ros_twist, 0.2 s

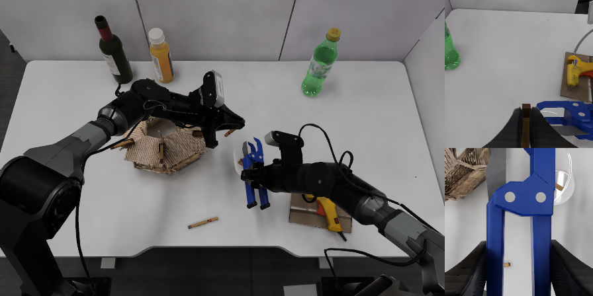R 257 -84 139, 31 50 -81, 7 -86 -51, 47. L 363 -40 197, 7 -85 -53, -100 -9 1, 6. Camera -5 -8 859, 42 0 -91, 1 -100 0

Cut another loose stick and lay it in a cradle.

right_twist: {linear: {x: 0.000, y: 0.000, z: 0.000}, angular: {x: 0.00, y: 0.00, z: 0.00}}
right_gripper: {position: 0.046}
left_twist: {linear: {x: 0.000, y: -0.007, z: -0.003}, angular: {x: 0.00, y: 0.00, z: 0.00}}
left_gripper: {position: 0.000}
